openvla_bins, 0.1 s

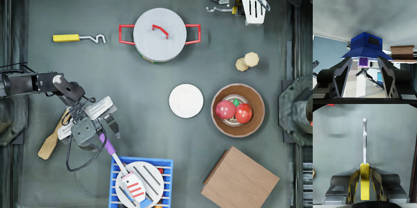R 234 -272 804, -18 3 98, -1 -100 3, 17. L -128 100 736, 44 71 55, 83 -56 7, 53. Camera 844, 1 -3 -100

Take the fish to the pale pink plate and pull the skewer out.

128 128 128 128 128 128 0 128 128 128 137 121 128 215
